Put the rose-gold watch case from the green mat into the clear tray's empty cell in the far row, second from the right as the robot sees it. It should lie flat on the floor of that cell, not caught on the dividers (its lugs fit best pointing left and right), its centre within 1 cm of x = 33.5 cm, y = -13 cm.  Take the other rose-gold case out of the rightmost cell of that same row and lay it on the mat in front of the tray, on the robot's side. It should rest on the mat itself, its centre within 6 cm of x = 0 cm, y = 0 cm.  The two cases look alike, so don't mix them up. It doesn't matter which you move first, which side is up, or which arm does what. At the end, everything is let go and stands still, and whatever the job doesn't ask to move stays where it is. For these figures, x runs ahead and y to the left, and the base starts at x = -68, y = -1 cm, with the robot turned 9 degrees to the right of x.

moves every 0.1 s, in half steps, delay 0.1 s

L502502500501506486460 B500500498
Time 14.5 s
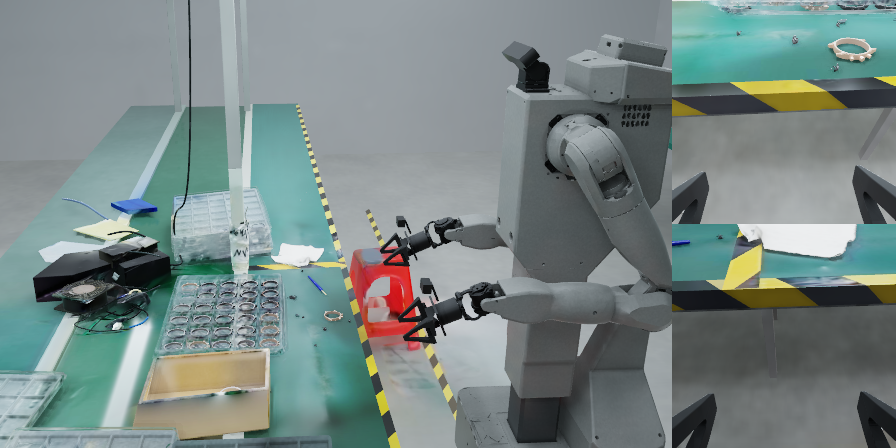C520 R536722779408540496496500600089e695707779 L539720656408538497497500600090e697709664 E500542

R502500498 L506504502499512472460
R502498498 L504492500497514470460
R504494498 L504486500497514472467
R508492498 L512488505497514470483
R510490500e509496516 L516490503495514470500
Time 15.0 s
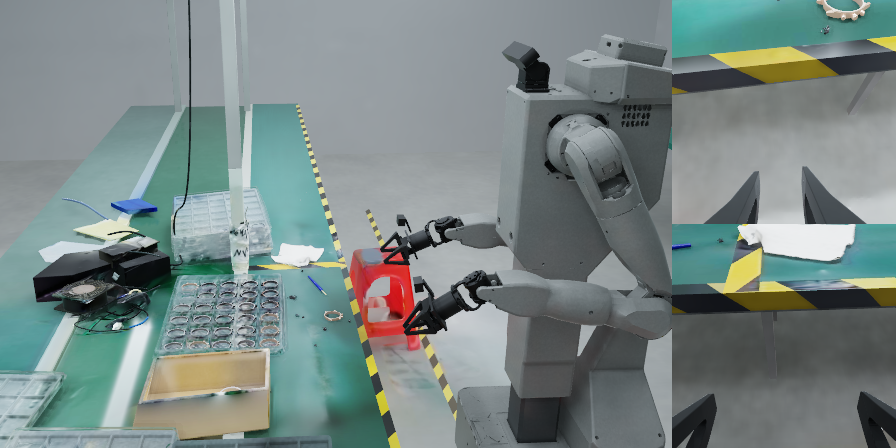C520 R537721779408540496496500600089e695707779 L542722657423563506508499600020e692709654 E500542

R510488500e509494518 L520488503495514470500
R512486501 L534494504492518462500e416390150
R514482501 L550498502490518457500e408366147
R514480501 L566494503488520453500e406354163
R516478501 L584496504486520449500e407344179
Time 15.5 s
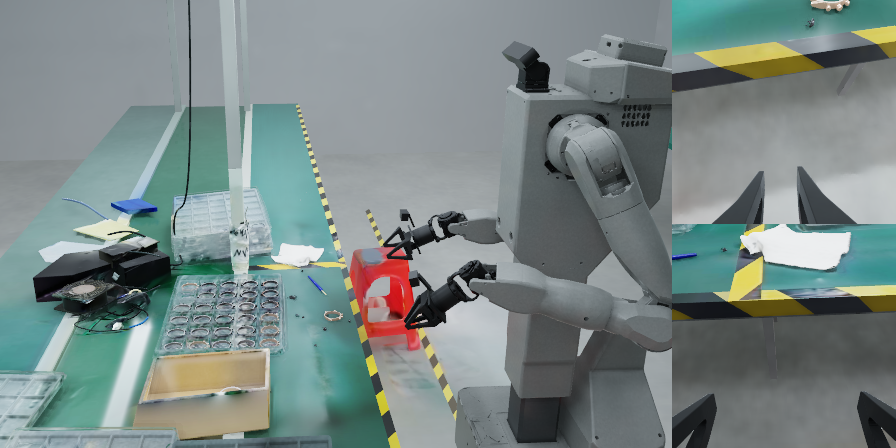C520 R539716779408540496496501600089e698706780 L542718659427567511512497599020e687706632 E500542

R518474499 L600498505485520445500e408336199
R520472499 L616498503483520443500e413330220
R520472501 L628496504481520443500e418328242
R520472501 L640494505481520441500e423328264
R520470503 L650492505479520441500e430332288
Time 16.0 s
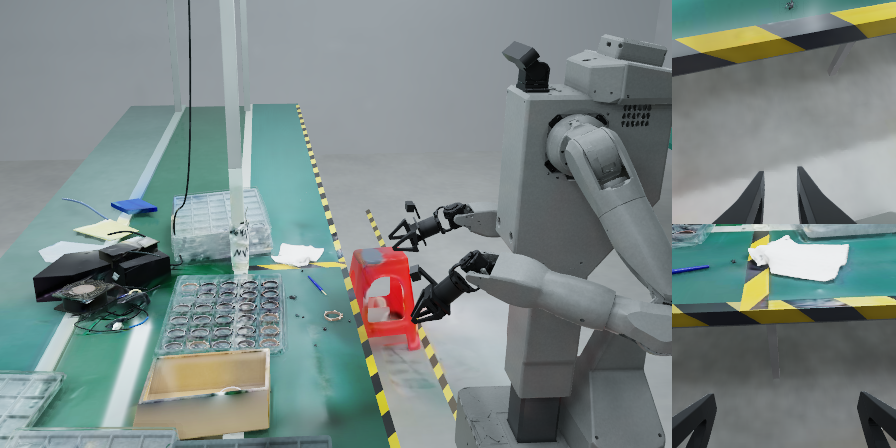C520 R544708778408540495496501600089e701704781 L548716661436575514517496598020e680695608 E500542

R520470501 L656490505479520443500e437338311
R520470501 L660488505479520445500e442344333
R520470501 L660484507478518449500e414304318
R520470503e515490513 L656480509480518453500e369252304
R522466503e519470513 L654478505480516455500e354228319
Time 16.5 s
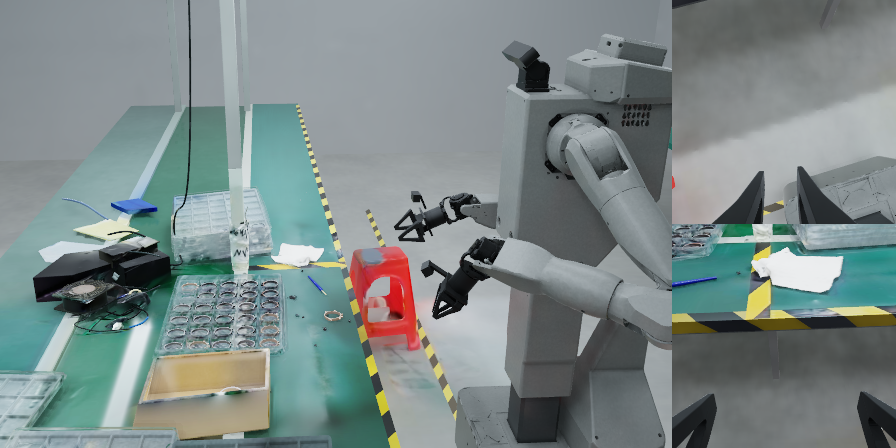C520 R548701778408540496496502600089e705700781 L563714666452586515524496597020e672678588 E500542

R520460501e522456509 L656480497478514455500e353222339
R520460501e522446505 L663484488476512453500e362226359
R512474501 L642494471476506459500e377250388
R514474503 L646496461474504459500e392258407
R520470501 L650500457474502457500e404272421
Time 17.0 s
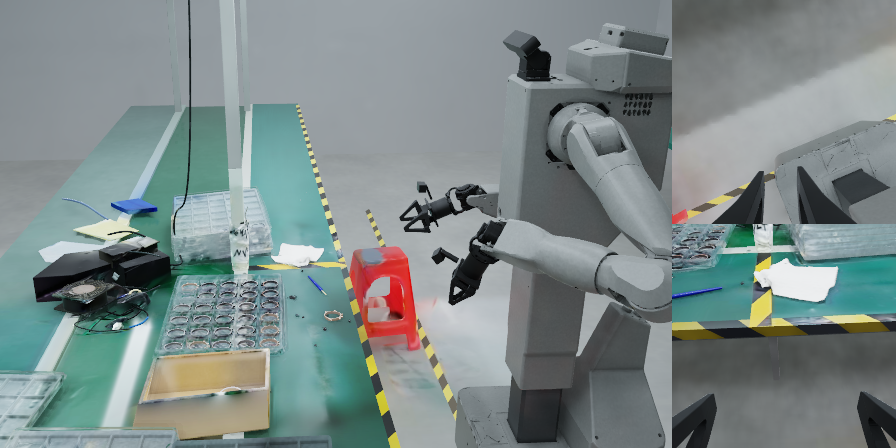C520 R552694779408540496496501600089e709689782 L575708673463591518533495594020e659655575 E500542

R522460501 L654510453476504457500e411288434
R506484500 L617526447476496467500e416326446
R504486500e508444498 L623530448476496465500e420334454
R512480503 L628528450474496463500e420334462
R518458499 L633530448476500463500e413338466
